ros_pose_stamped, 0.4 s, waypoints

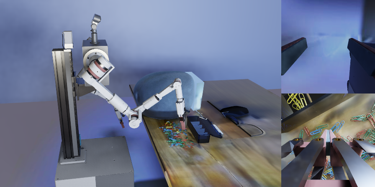R 596 -395 36, 16 -8 -98, -50 -87 -1, 0. L 284 432 -336, 30 0 -95, 1 -100 0, 78. Base. Camera 29 -1959 873, 17 92 -34, 98 -18 0
right_pose: {position: {x: 0.5960, y: -0.3953, z: 0.0365}, orientation: {x: 0.963, y: -0.256, z: 0.086, w: 0.017}}
right_gripper: {position: 0.0000}
left_pose: {position: {x: 0.2839, y: 0.4315, z: -0.3359}, orientation: {x: -0.988, y: -0.003, z: -0.154, w: 0.000}}
left_gripper: {position: 0.0782}
base: {forward: 0.0000, left: 0.0000, turn_left: 0.000}

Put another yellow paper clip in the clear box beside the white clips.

right_pose: {position: {x: 0.5944, y: -0.3947, z: 0.0343}, orientation: {x: 0.961, y: -0.246, z: 0.123, w: 0.028}}
right_gripper: {position: 0.0290}
base: {forward: 0.0000, left: 0.0000, turn_left: 0.001}
